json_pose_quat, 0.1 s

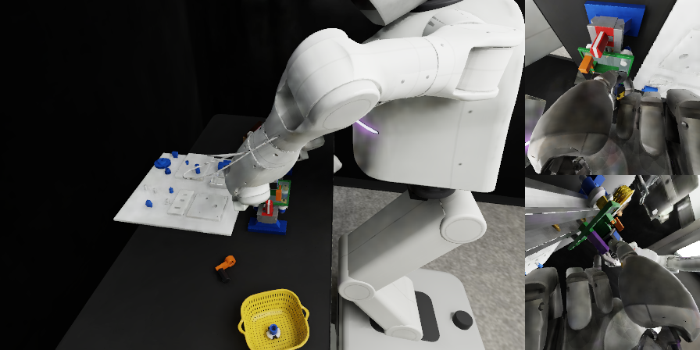R 366 23 132, 4 91 -42, -100 0 -10, 30, tips -47 -76 198, -44 -112 198, -24 -78 97, -5 -82 91, 16 -87 80. L 411 141 132, -8 -28 -96, 77 -63 11, 0, tips -38 90 189, -39 95 188, -25 77 99, -5 79 94, 14 83 85. Camera 247 833 733, 15 -78 -61, -98 -19 0
{"right": {"position": [0.366, 0.023, 0.132], "rotation": [0.409, -0.614, 0.577, 0.351], "gripper": 0.030, "thumb": [-0.047, -0.076, 0.198], "index": [-0.044, -0.112, 0.198], "middle": [-0.024, -0.078, 0.097], "ring": [-0.005, -0.082, 0.091], "little": [0.016, -0.087, 0.080]}, "left": {"position": [0.411, 0.141, 0.132], "rotation": [0.109, 0.896, 0.419, -0.098], "gripper": 0.000, "thumb": [-0.038, 0.090, 0.189], "index": [-0.039, 0.095, 0.188], "middle": [-0.025, 0.077, 0.099], "ring": [-0.005, 0.079, 0.094], "little": [0.014, 0.083, 0.085]}}

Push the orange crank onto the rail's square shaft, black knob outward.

{"right": {"position": [0.367, -0.004, 0.152], "rotation": [0.359, -0.678, 0.545, 0.339], "gripper": 0.038, "thumb": [-0.048, -0.074, 0.198], "index": [-0.044, -0.114, 0.198]}, "left": {"position": [0.434, 0.117, 0.110], "rotation": [0.066, 0.953, 0.293, -0.047], "little": [0.014, 0.083, 0.084]}}
